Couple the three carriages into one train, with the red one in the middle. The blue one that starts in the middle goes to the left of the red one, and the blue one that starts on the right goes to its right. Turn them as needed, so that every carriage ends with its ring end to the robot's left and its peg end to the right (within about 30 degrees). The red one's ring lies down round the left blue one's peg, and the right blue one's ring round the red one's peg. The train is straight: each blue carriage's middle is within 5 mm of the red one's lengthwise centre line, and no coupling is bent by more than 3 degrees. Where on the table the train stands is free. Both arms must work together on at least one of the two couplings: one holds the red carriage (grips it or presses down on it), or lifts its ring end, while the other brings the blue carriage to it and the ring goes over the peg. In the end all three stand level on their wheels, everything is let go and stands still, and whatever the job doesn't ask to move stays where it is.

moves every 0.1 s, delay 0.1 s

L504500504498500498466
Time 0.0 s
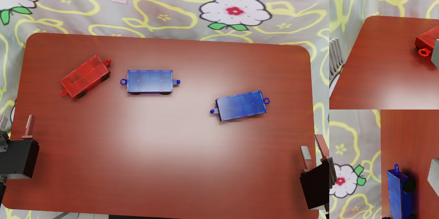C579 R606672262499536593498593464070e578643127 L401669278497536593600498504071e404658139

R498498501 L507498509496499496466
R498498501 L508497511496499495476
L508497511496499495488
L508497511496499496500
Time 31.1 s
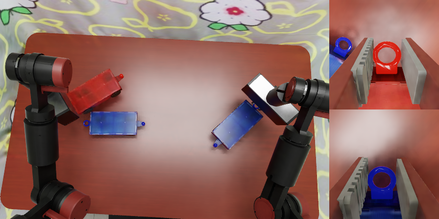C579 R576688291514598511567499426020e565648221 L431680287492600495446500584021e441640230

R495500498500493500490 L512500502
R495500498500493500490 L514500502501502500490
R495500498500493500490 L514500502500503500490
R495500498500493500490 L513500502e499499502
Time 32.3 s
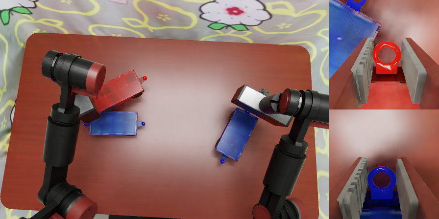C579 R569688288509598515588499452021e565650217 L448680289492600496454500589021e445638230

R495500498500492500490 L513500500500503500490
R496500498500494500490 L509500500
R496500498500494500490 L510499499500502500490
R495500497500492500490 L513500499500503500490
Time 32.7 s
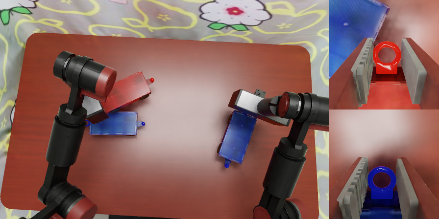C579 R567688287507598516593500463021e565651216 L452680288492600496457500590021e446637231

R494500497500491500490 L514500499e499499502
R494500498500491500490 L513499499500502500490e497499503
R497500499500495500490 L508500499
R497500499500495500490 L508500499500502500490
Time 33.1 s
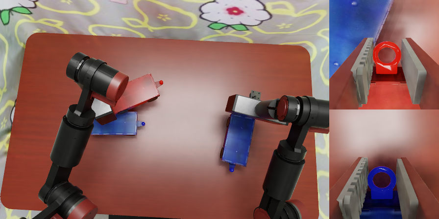C579 R565688286505598517597500475021e566652215 L458680288492600496460500592021e446637231

R495500498500491500490 L512500498500503500490
R495500497500490500490e507503500 L514499498
R495500497500492500490 L513499498500502500490e498499503
R495500498500491500490 L512500498500503500490e496500503
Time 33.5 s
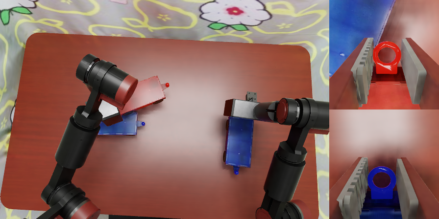C579 R563688285503598517599500487021e567653215 L463680287492600496463500593021e448636231

R494501498500490500490 L512500497500503500490
R495501498500490500490 L513499497500503500490
R496500498500492500490 L511500498
R495500498500492500490 L511500498500502500490
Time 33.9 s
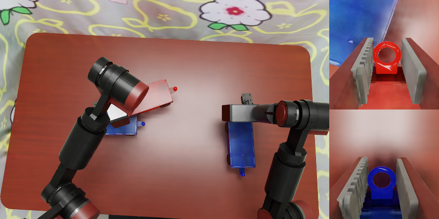C579 R560688285500598518600500502021e569654214 L468680286491600497467500594021e448635231

R494500498500489500490 L513499496501503500490e499500501
R495500497500489500490 L513499496501504500490e499500501
R497500498500493500490 L508500498
R496500499500492500490 L509500497500502500490
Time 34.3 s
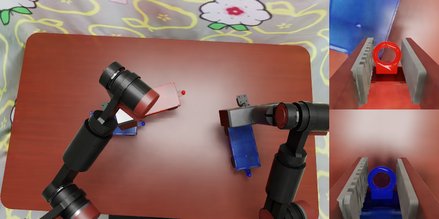C579 R558688284497598517599500516021e570655214 L473679285491600498471499596021e449635231

R494500498500489500490 L512500496500503500490
R494500497499488500490 L513500496500503500490
R497500498499493500490 L508500497
R497500499500493500490 L507500497500502500490e498499503
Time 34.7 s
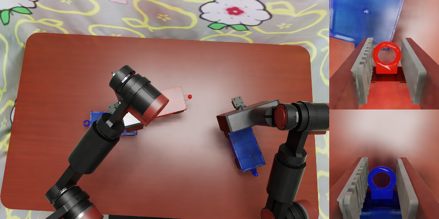C579 R556689282495599516595500531021e571655214 L478679283491600498475500597021e451634231

R495500498500488500490 L511500496500504500490e498499503
R495500498500489500490 L512499496500504500490
R495500498500488500490 L511499496500503500490
R494500497500486500490 L512499495500504500490
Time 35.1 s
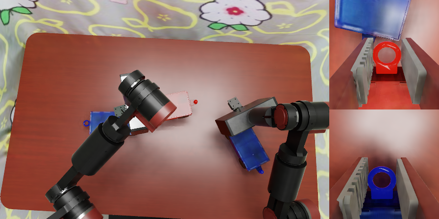C579 R554688281492599515589500546021e573655215 L482680281491600498479500598021e452633231

R496500498500489500490 L509500495500503500490
R496500498500488500490 L510500495500504500490
R495500498500485500490 L512500495500505500490
R496500499500490500490 L508500497500503499490e498499503
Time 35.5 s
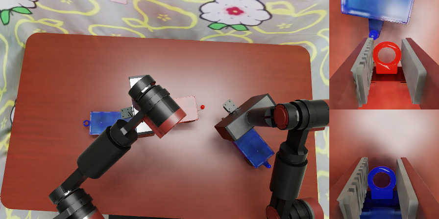C579 R552688280489599513577500563020e575656216 L487679280490600499485500599021e454632230

R496500498500490500490 L507501496500504500490e496500504
R495500497500486500490 L508503496500505500490
R497500499500490500490 L507502497500503500490
R497500499500490500490 L505504498500504500490
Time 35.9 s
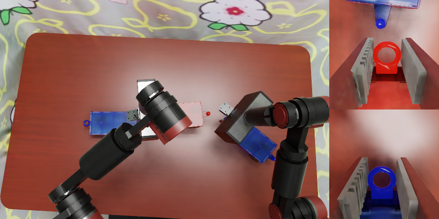C579 R550688280487598511565500576020e576656217 L490680278491600499491500600021e453632231

R496500498500486500490 L505506498500505500490
R498500499500490500490 L503505498500503500490
R498500499500489500490 L502505499500502500490e494502504
R496499498500484500490 L502506499500502500490e493502504
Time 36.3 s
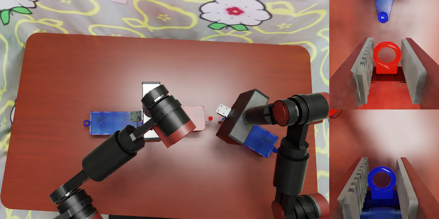C579 R548688279485598509551500586020e578655218 L492683277491600499497500600021e454632230

R498499499500490500490e508499506 L500503500
R498500500500490500490e509499506 L500504500
R498500499500485500490 L500506500
R499500499500490500490 L500503500
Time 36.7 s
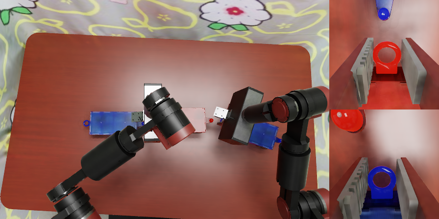C579 R547688278483598506532500595020e581655221 L493684277491600500498500600021e452633231

R499500500500491500490 L500503500
R498500499500488500490 L500504500
R499500499500489500490 L500504500
R500500500500490500490 L500503501e495501504
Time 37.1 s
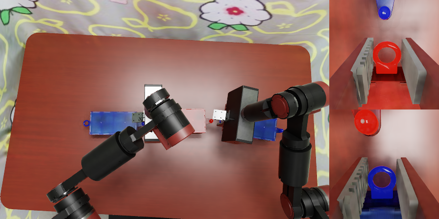C579 R546688278483598503516500599020e583654223 L493686277491600500498500600021e452634231

R499499500500490500490 L500503501e494500504
R499499500500491500490 L499503501
R500500500500493500490 L500503500
R500500500500496500490
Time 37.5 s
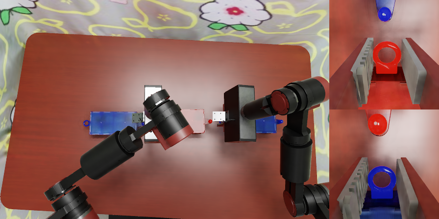C579 R546688278482598501501500600020e584653225 L492688277491600500498500600021e450634232

L499500500
L498500500
L497501500
L497501500
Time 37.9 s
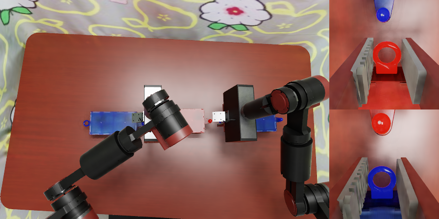C579 R546688278482598500499500600020e584653225 L492688277491600500498500600021e450634232

L497500500
hold
L499501500
L498502500
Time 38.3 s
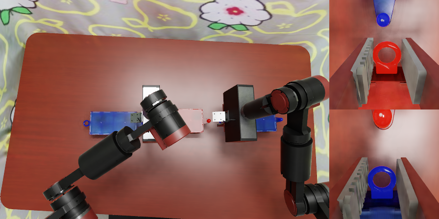C579 R546688278482598500499500600020e584653225 L491688277491600500498500600021e449635231

L498502500
L498501500
hold
hold
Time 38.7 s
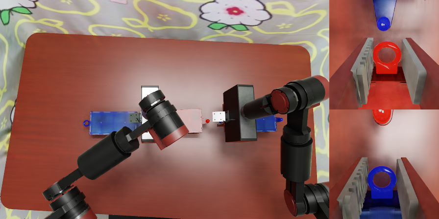C579 R546688278482598500499500600021e584653225 L490689277491600500498500600021e449636231

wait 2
R496500499 L496501500
R492500499 L492502499
R492500499 L491502499500501500490
R493500499 L492502499
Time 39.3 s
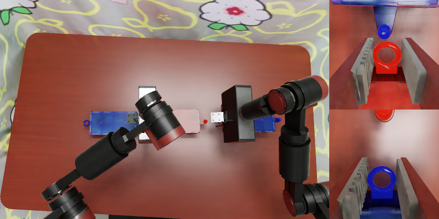C579 R544688277482598500499500600021e584653225 L488689277491600500498500600021e447637231

R494500500 L493502499
R496500500 L495501499
R496500500 L498502500
R495501499 L499503500
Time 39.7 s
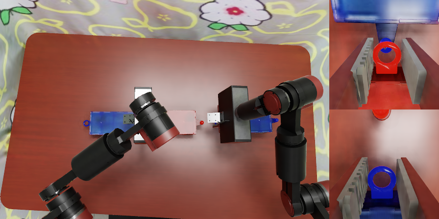C579 R542688277482598500499500600021e582652225 L486690276491600500499500600021e445639230

R495501499 L499503500
R495500500 L499503500
R496500500 L500502500
R497500500 L500502500
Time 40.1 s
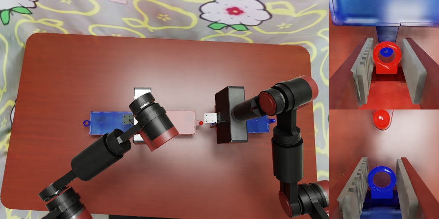C579 R540688277482598500499500600021e581652225 L486691276491600500499500600021e445639230

R496500500 L500503500
R496501499 L500503500
R497501499
R498500500 L500502500
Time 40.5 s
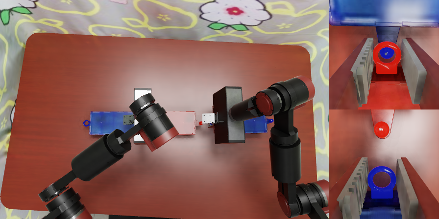C579 R539689277482598500499500600021e580652225 L486692276491600500499500600021e445640230

R498500500 L500502500
R497500500 L500502500
R498500500
R498501500 L500501501
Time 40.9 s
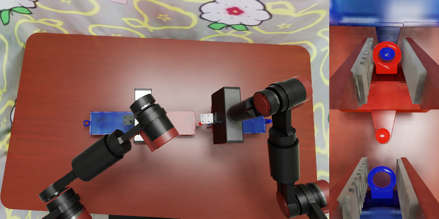C579 R538689276482598500499500600021e579652225 L486693276491600500499500600021e445640230

R498501500 L499502501
R498500500 L500503500
R497500500 L500503500
R497501500 L500502500
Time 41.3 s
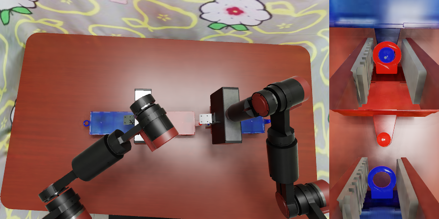C579 R537689276482598500499500600021e579652225 L486694276491600500499500600021e444640230

R498501500 L500502500
hold
hold
hold
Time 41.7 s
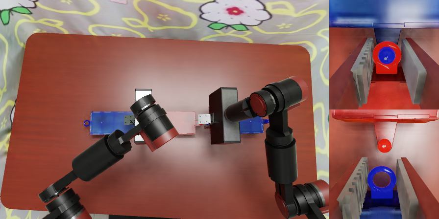C579 R536689276482598500499500600021e578652224 L486694276492600500499500600021e444640230

hold
R496501500
R492501500
R492501500500501500490
R494501500
R494501500
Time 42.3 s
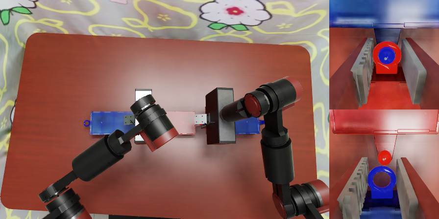C579 R533690276482598500500500600020e577652224 L486694276492600500499500600021e444640230

R494501501
R496500500
R498502500
R499504500
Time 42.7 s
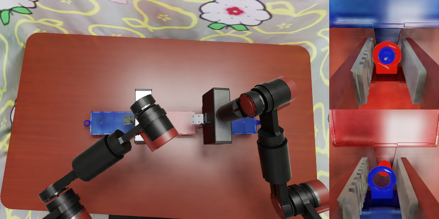C579 R531690276482598500500500600020e576651224 L486694276492600500499500600021e444640230

R499504500
R500503500
R500502500
R500503500
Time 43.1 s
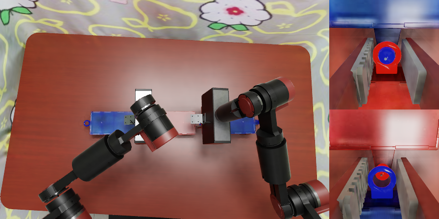C579 R531691277482598500500500600020e576651224 L486694276492600500499500600021e444640230

R500503500
R500503500
R500502500
R500502500
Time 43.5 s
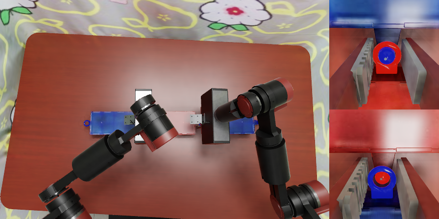C579 R531692277482598500500500600021e576652223 L486694276492600500499500600021e444640230

R500503500
R500503500
R501503500
R501503500
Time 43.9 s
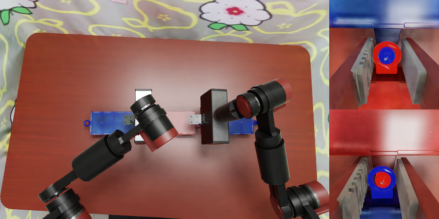C579 R530693277482598500500500600021e576652223 L486694276492600500499500600021e444640230

R500503500
hold
hold
hold
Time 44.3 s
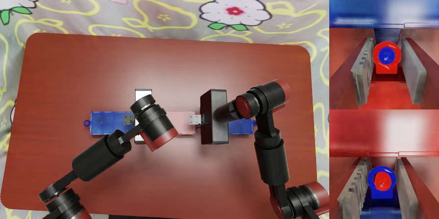C579 R530694277482598500500500600020e576652223 L486694276492600500499500600021e444640230

hold
hold
R500500500500500500516 L500499500500500500516
R500500500500500500516 L500500500500500500516
R500500500500500500512 L500500500500500500512
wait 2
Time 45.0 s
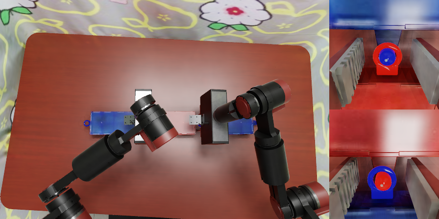C579 R530694277482598500500500600036e576652223 L486694276492600500499500600036e444640230

hold
R500498500 L500498500
R500496500 L500496500
R501493500 L500493500
R501490500 L500490500
R501486500 L501486500
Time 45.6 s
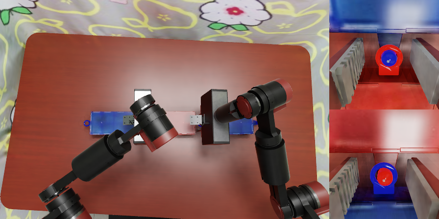C579 R531693276482598500500500600036e576652223 L485693276491600500499500600036e445640230

R501484500 L501484500
R504483504 L498483507
R506483507 L495483513
R509481511 L491481521
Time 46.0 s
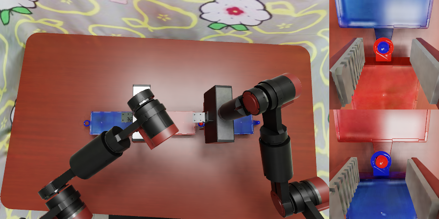C579 R532686277482598500500500600036e576649227 L485686278491600500499500600036e445637232

R512480514 L488479526
R513480515 L488478527
R512480515 L488479527
R510482512 L490482523
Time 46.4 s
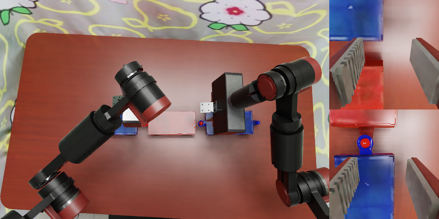C579 R537677283482598500500500600036e577645233 L480677288491600500499500600036e444629239

R509484510 L491484520
R505492506 L496491511
R501498502 L499497503
hold
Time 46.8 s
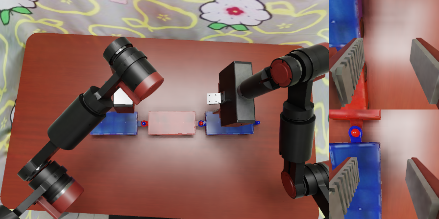C579 R540672287482598501500499600036e578641237 L476672295491600500499500600036e443622244

hold
hold
hold
hold
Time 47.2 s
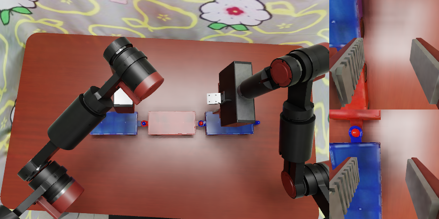C579 R540672287482598500500499600036e578641237 L476672295491600500499500600036e443622244

hold
hold
hold
hold
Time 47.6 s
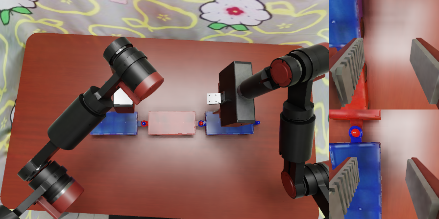C579 R540672287482598500500499600036e578641237 L476672295491600500499500600036e443622244

hold
hold
hold
hold
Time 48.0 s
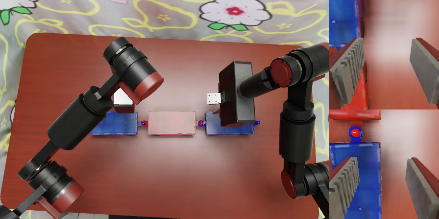C579 R540672287482598500500499600036e578641237 L476672295491600500499500600036e443622244

done
